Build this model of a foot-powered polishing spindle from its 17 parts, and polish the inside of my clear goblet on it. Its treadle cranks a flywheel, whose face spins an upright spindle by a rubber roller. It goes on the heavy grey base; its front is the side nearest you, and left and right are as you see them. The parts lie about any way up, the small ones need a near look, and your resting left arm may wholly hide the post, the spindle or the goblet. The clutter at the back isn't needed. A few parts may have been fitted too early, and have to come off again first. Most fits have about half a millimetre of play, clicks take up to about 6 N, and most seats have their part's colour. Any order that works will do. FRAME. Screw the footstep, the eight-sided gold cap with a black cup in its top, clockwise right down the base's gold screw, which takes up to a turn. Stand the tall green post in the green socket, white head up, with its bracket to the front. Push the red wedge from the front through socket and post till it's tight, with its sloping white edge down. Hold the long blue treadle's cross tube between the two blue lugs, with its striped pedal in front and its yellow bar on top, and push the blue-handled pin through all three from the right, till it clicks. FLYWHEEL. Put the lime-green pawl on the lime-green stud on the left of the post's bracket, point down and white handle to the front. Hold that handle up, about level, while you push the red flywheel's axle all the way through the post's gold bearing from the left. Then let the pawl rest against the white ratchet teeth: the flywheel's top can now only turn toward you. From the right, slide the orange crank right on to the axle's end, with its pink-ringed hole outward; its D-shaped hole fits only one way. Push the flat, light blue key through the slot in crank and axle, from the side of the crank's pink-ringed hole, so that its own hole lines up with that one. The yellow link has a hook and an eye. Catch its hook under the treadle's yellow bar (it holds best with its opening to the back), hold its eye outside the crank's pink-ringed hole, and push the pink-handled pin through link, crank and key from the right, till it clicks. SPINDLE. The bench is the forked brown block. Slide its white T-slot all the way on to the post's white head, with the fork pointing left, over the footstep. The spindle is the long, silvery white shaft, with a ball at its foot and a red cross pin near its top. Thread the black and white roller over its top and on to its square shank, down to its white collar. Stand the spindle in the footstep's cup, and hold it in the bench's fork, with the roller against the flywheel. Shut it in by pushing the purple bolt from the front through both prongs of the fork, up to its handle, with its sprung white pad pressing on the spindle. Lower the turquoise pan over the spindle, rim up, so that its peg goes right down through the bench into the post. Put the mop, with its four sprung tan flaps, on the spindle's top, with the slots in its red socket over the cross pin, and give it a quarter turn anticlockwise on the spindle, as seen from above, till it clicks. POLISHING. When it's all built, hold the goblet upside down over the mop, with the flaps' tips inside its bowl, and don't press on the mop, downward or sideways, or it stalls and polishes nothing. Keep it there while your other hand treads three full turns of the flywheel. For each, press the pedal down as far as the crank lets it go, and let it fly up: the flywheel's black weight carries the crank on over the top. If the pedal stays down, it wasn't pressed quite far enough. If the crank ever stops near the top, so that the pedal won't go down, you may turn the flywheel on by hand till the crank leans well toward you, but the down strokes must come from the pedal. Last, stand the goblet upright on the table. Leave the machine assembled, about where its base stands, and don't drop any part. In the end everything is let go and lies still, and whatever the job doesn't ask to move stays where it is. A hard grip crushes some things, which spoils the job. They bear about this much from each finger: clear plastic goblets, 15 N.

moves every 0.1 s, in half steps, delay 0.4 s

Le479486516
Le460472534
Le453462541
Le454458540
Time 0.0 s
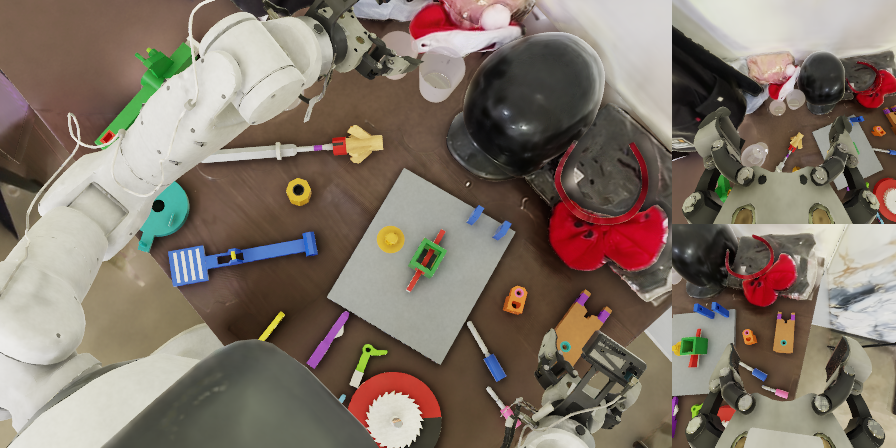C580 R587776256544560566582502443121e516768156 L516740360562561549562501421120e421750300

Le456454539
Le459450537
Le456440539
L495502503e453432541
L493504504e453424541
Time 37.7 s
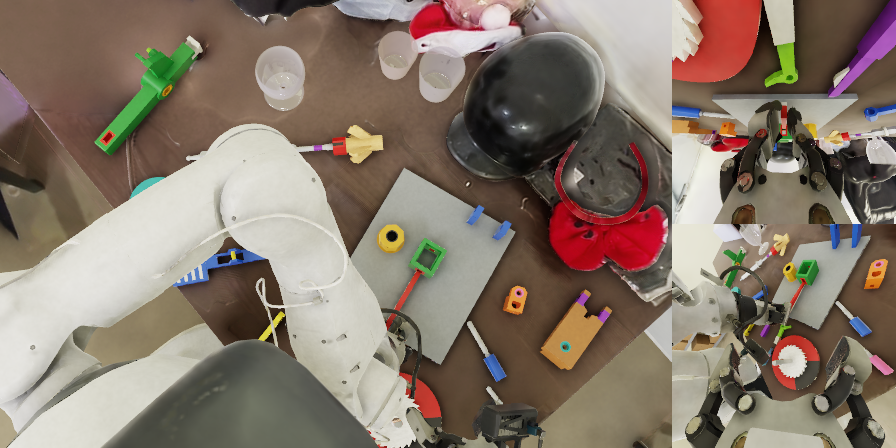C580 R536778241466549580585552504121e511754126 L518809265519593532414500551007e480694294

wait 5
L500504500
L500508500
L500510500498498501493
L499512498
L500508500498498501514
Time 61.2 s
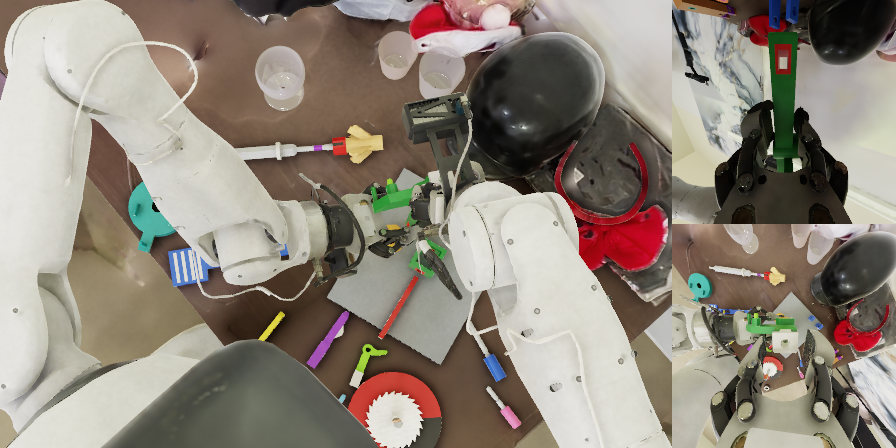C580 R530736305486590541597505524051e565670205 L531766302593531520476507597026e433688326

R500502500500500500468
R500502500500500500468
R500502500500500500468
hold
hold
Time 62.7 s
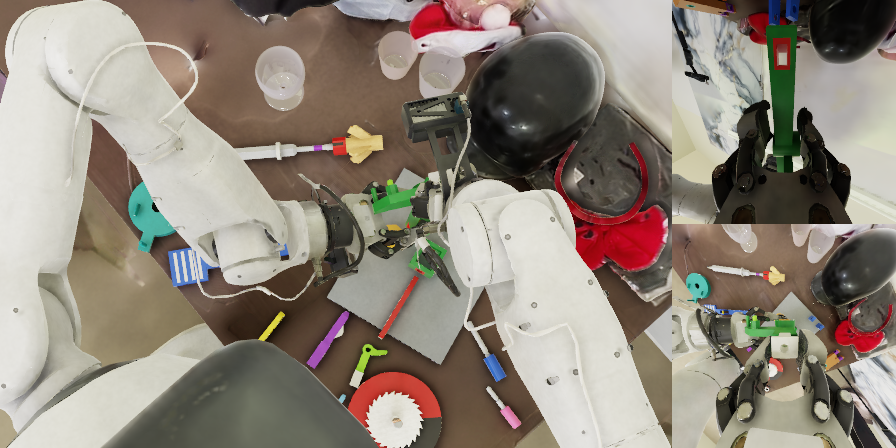C580 R530738305486591540597505524033e565671206 L531766302593530520477507597035e433688326

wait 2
L475492495
L449484488
L435488493493500504500
L433496501487498509500
R502508492503484501490 L441506515478496514500
R504518485504470499490 L447514521472496519500
R510528479503466501490 L448516530472498519500
R510530479501466502490 L444516532471500517500
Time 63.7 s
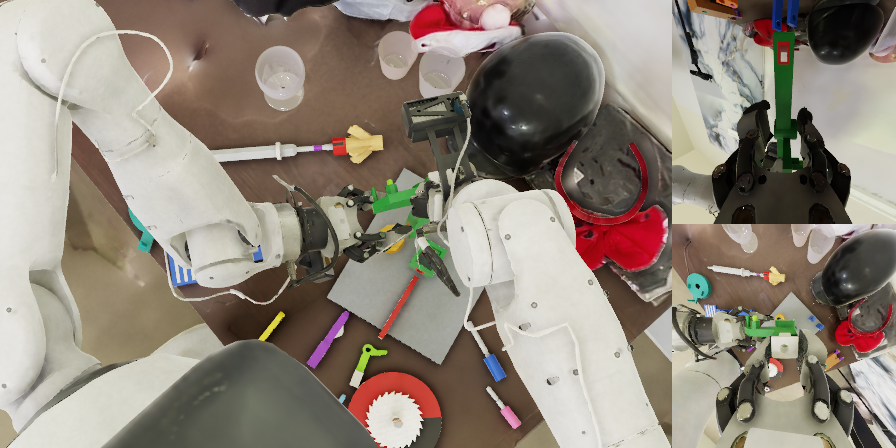C580 R530737305486591540597505524033e566671206 L521765300592533519476510597035e425684326

R511528481503468501490 L444516535472500516500
R509524484503472501490 L451514535476500514500
R507518488501480502490 L467510529484500508500
R507520486503478501490 L484504520495498503500
R509524482504470499490 L496500508
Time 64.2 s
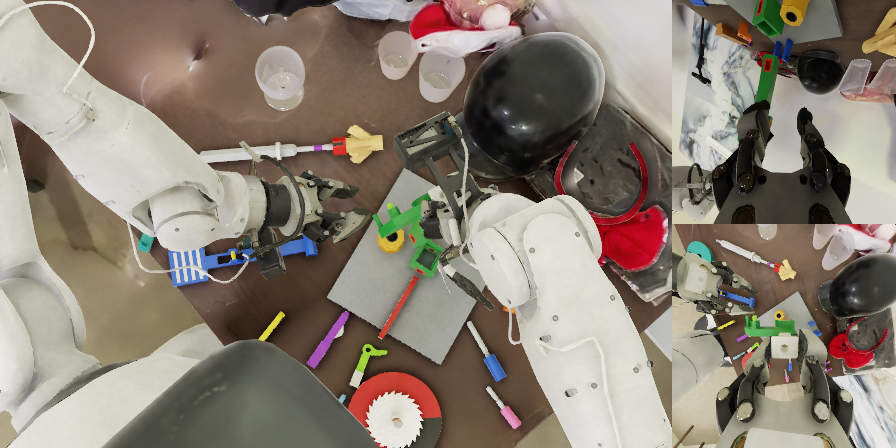C580 R530741301474589538587504550033e569674203 L506770304585552508473531591035e410675324

R509528482503468501490
R507524486501474502490
R507520488500480500490
R504512492500490500490
R506512494500490500490
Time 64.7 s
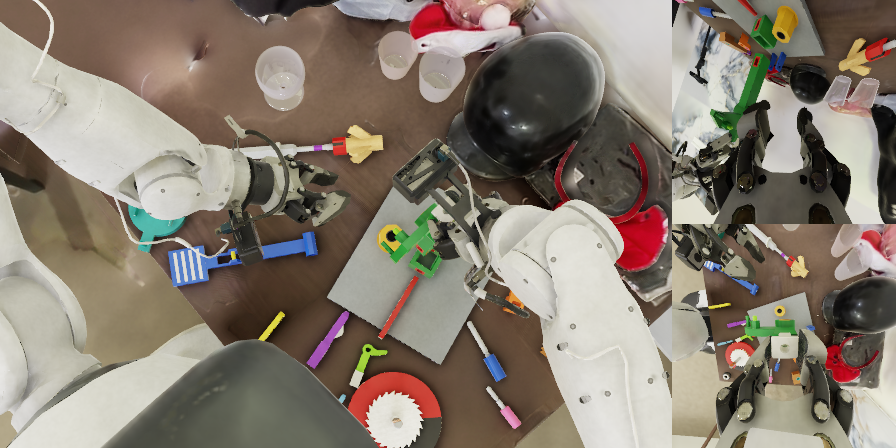C580 R532746297465588533571502571033e571678201 L500771309582557502471539587035e402671321

R503512491500486500490
R503514491501486502490
R503514491503484501490
R504512495501488502490
R501506497 Le509494499
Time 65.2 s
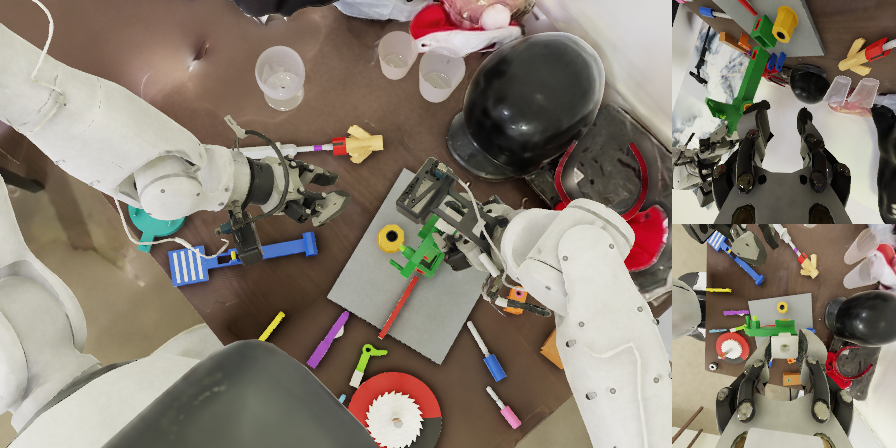C580 R533749295461588528559501581033e572681201 L500771309582557502470538587035e402671321

Le509494499
hold
hold
hold
R499504498
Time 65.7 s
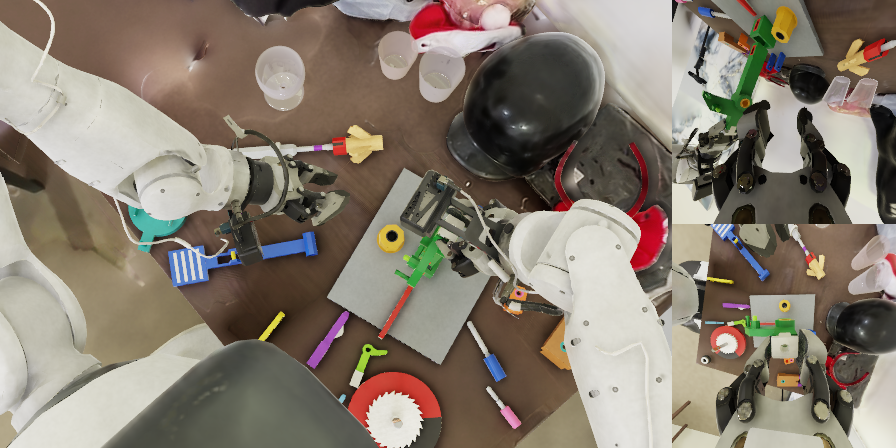C580 R534751293458587525551500586033e572683201 L500772309582557503470538587035e403671321

R499506498
R498508497
R498508497501500497490
R501506497
hold
R500506500
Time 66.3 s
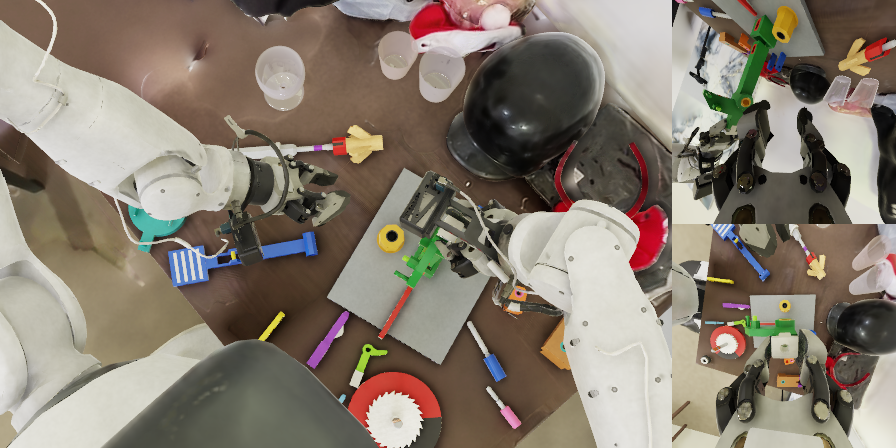C580 R533751293457587525551500586033e572683201 L500771309582557503470538587035e403671321

R500510500
R499512498
R499512498
R502508499
R502506499
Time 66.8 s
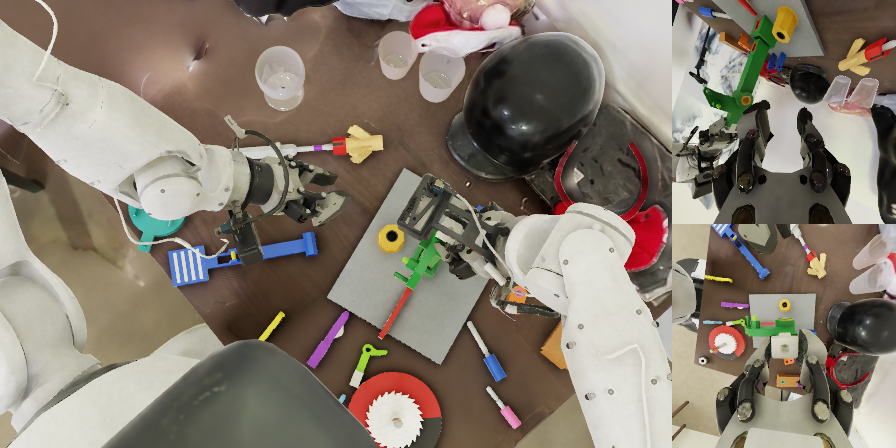C580 R533753293458587525551499586033e573684200 L500771309582557503470538587035e403671321

hold
hold
R502512499
R502522499
R503530498
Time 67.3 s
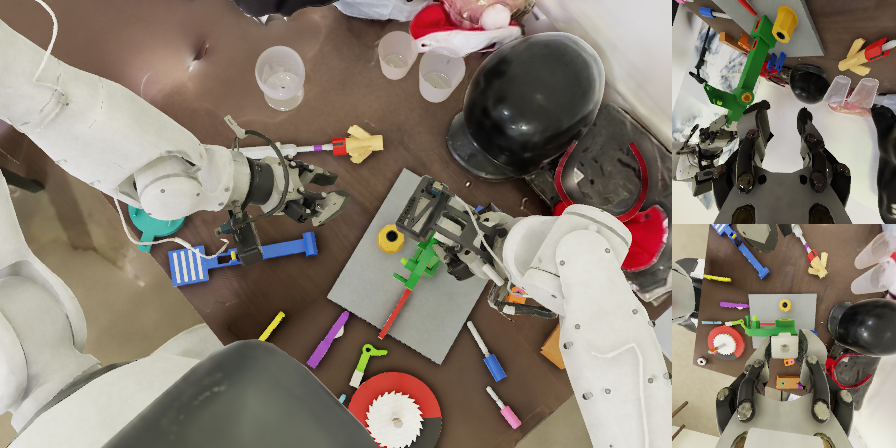C580 R533754293458587525550499586033e573685200 L500771309582557503470538587035e403671321

R502530496
R502518499
R500514500
R500514500
R500516500
R500514500
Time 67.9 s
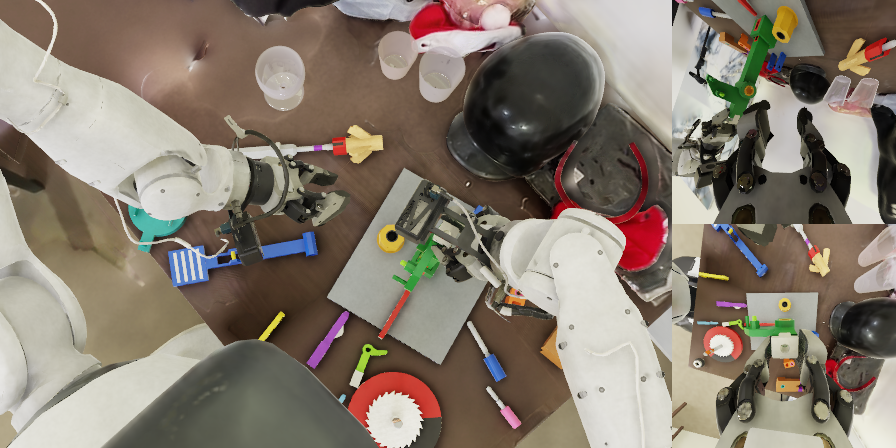C580 R533759293458587525551499586033e573687201 L500771309582557503470538587035e403671321

R500512500
R500512500
R500510500
R500506500
R502504499
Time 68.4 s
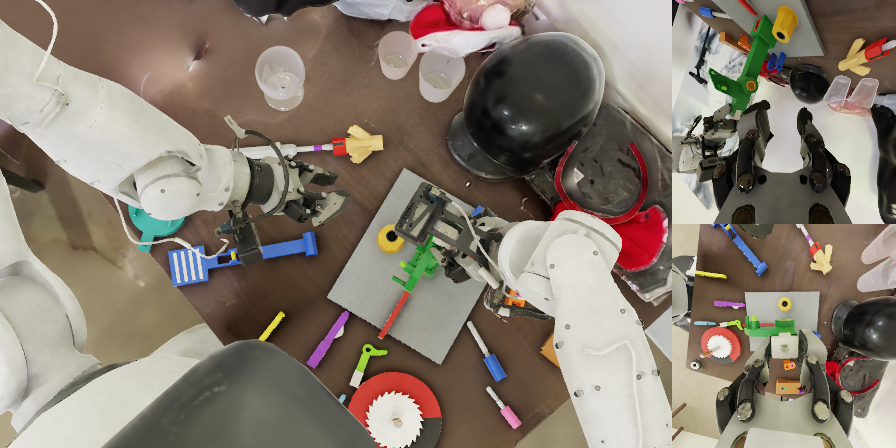C580 R533762293458587525551499586033e573689201 L500771309582557503470538587035e403671321

R502504499
R502504499
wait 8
R502502499500500500514
R502502499500500500510
R501502497500500500509
hold
hold
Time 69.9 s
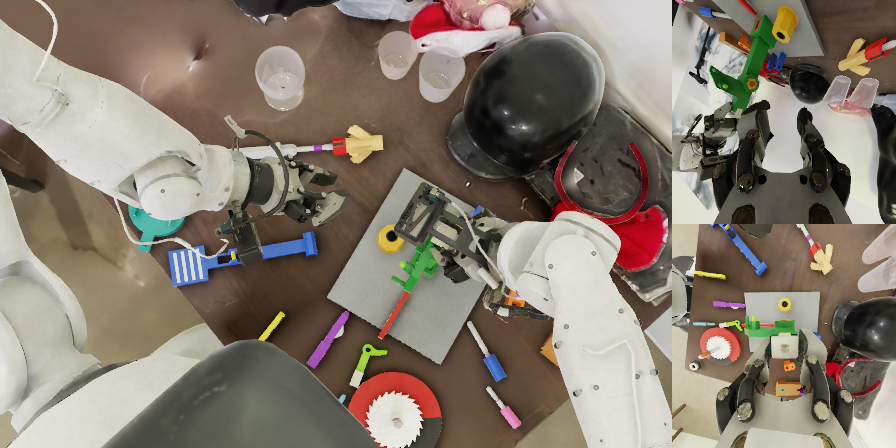C580 R533763293458587525551499586033e573689201 L500771309582557503470538587035e403671321

hold
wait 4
R513474494 L488522489495492511488
R524450486 L476544475488482522488
R537442483500506500500 L485546448486480526493
R536446478497508499500 L501538432486482526500
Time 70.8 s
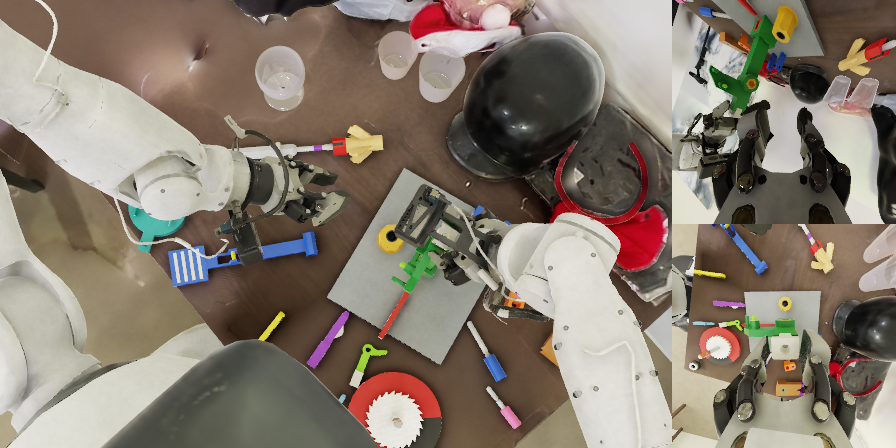C580 R533763292458587525551500586042e574689200 L500771309582557503470538587035e404671322

R523470485 L507518450492492513500
R521498481494514502500 L512514449494494513500
R527516468488526503500 L511524445494486521500
R528516470490522499500 L517516438494492516500
R522512471491520501500 L518518440496492515500
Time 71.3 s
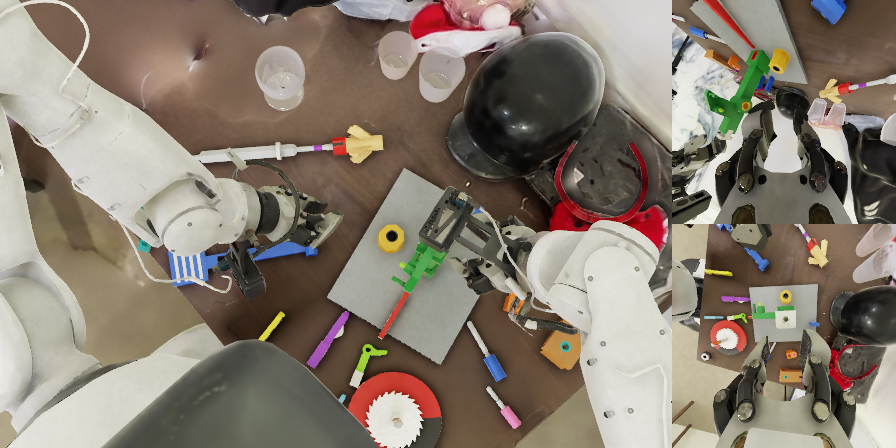C580 R539752289458587525553501585042e575684195 L497780301569572509450539578024e411674324

R522514468489524502500 L522522435498488518500
R526516471489522502500 L522520435497490517500
R523514470489522502500 L526522437499490517500
R527516468489526502500 L528526438502488521500
R523514470489522502500 L528524438501490516500e604526465
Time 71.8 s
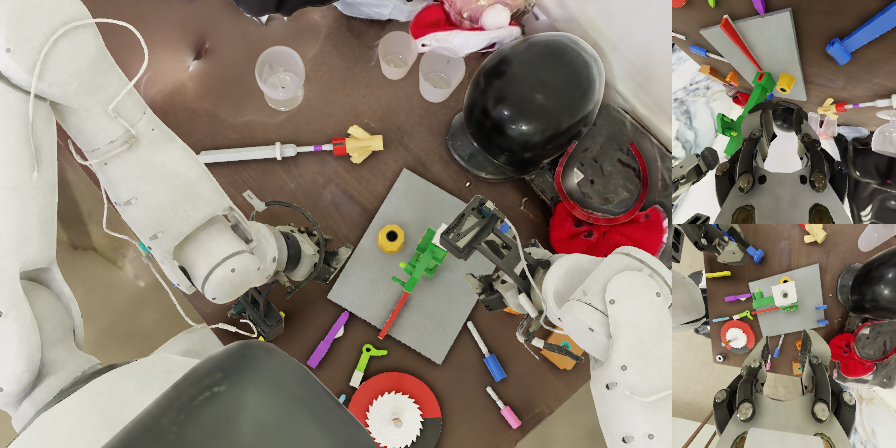C580 R545755282462589526569508572042e576682189 L500785289555582514435531569024e426681325

R513508484494510502500 L532526443503490515500e608518450
R502502496 L535532448507490517500
L537530451507490514500
L522518468504494509500
L522516478503496505500e547494459
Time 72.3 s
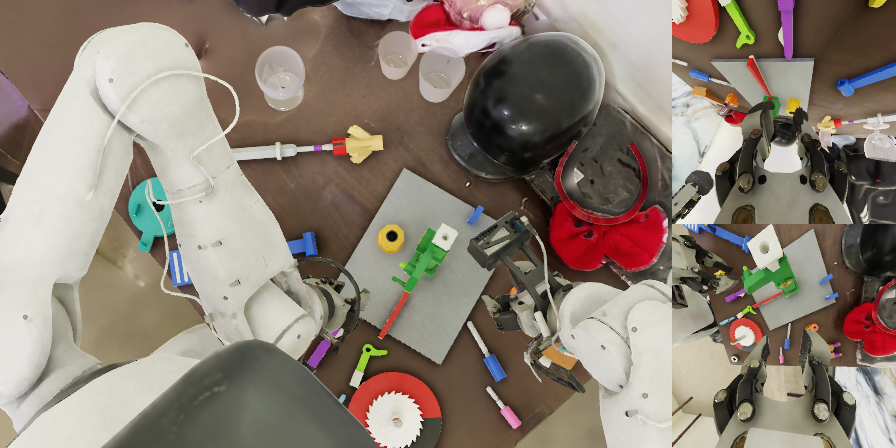C580 R551758275465590525581515557042e577682183 L505792274537591520423518561024e450691320

L522520483506494506500e551490454
L524518486506496506500
L519514490505496504500
L515514490
L512510489502498503500e523494473
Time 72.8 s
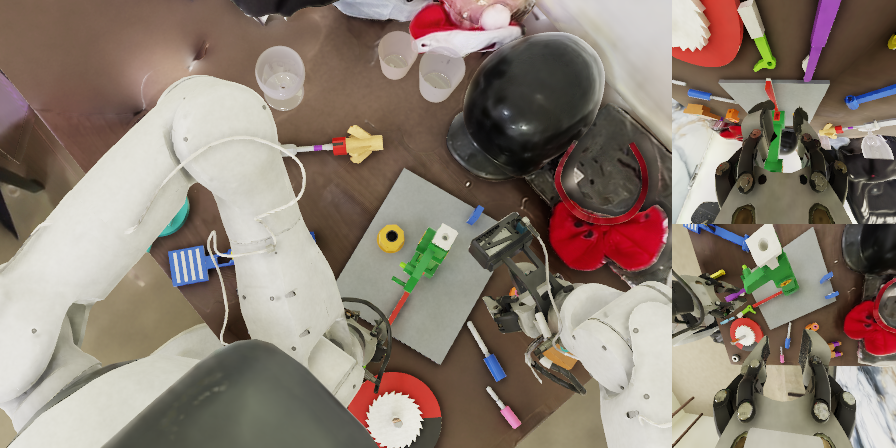C580 R551758275465590525581516556042e578682182 L511798265526593527417507555024e468694308

L509510492e523488473
L511506495503498501500
L509508496502498503500
L510508493
L506506494
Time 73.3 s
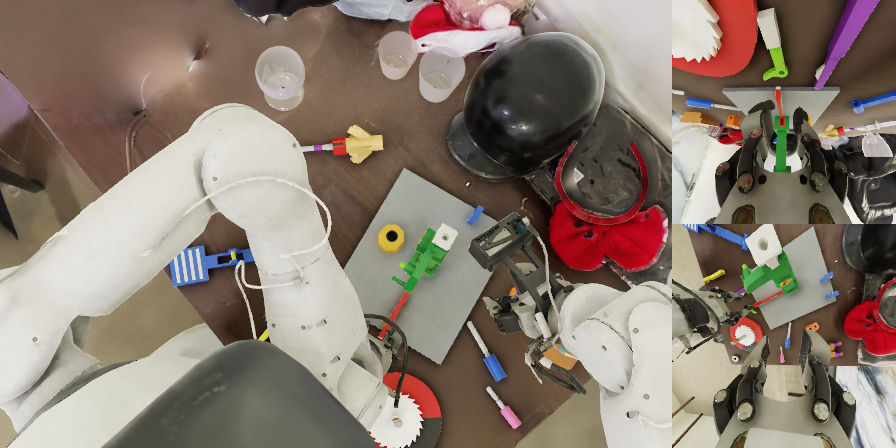C580 R551758275465590525581516556042e578682182 L514802262522593530415502553024e475695301

L499504496
hold
hold
hold
hold
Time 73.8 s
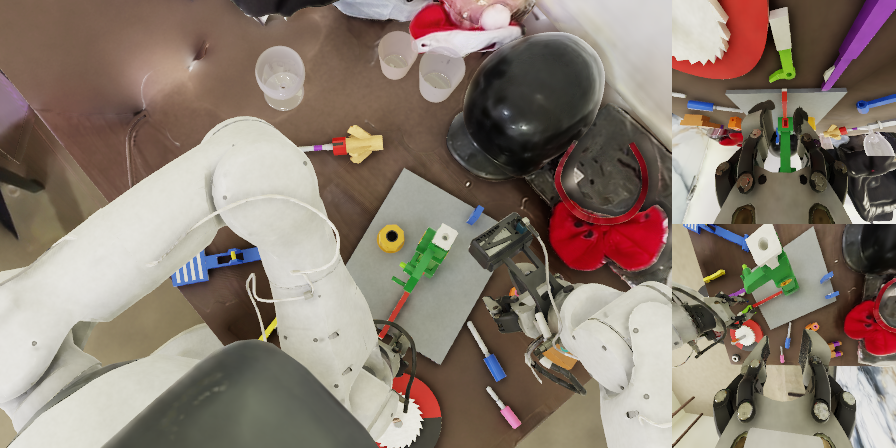C580 R551758275465590525581516556042e578682182 L517803261520593532415501552024e478695297

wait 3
L502514503
L506526508
L502528511
L501522509
L501512504
L501510504
L502512503
L502514506
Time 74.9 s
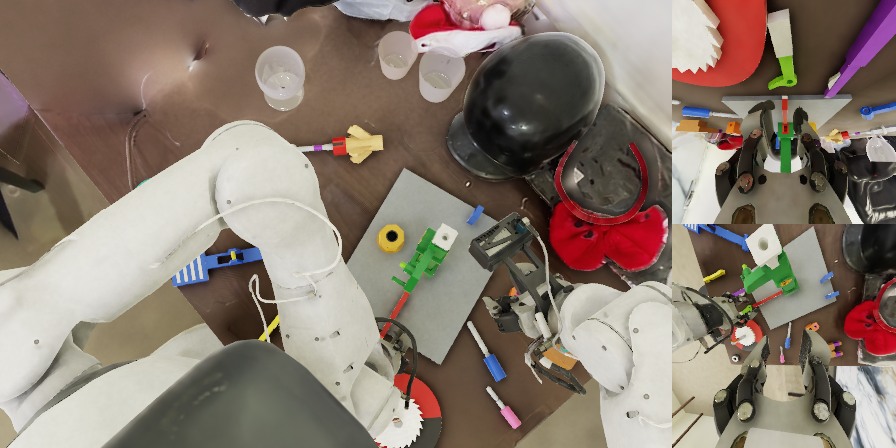C580 R551758275465590525581516556042e578682182 L517807262520593532415501552024e478698297

L502510503
L499506503500498500476
L500502500500498500476
L501500502500500500488
L501500502500500500493
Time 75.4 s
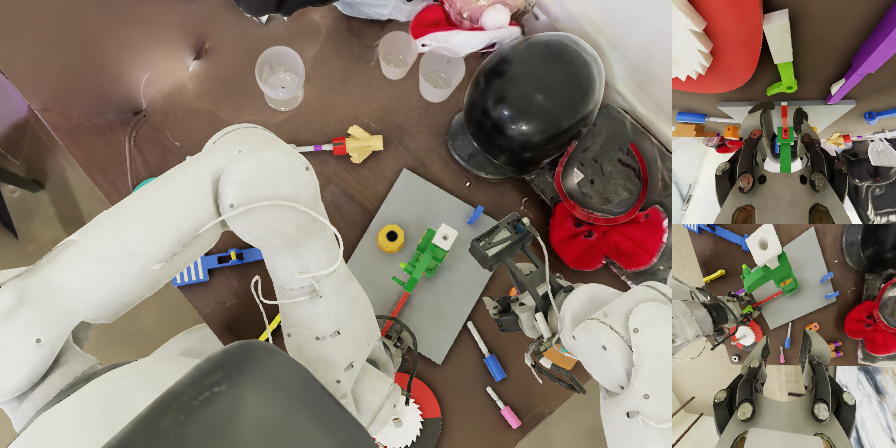C580 R551758275465590525581516556042e578682182 L518810263520593532415500552024e478700297

L501500502500500500493
L499500503500500500493
L501494502511498495493
L501488502521496488493
L500494493512500492493
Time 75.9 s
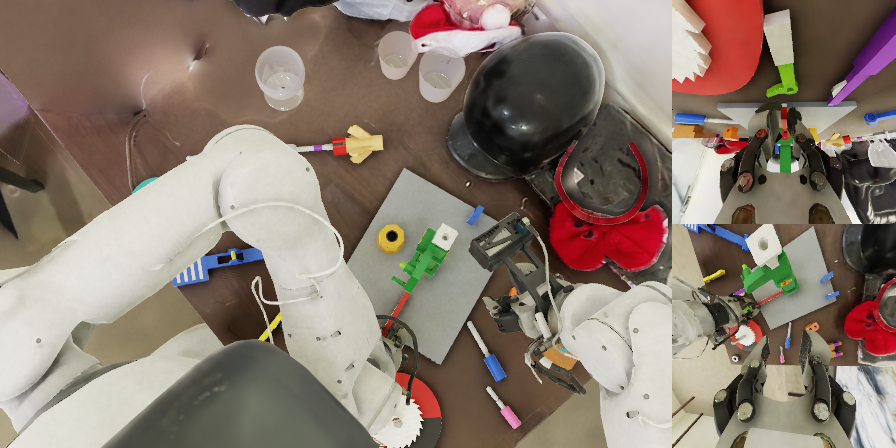C580 R551758275465590525581516556042e578682182 L518811263520593532415500552007e478700296

L496502493
L500500500
hold
hold
L501500502
L503500505501500497494
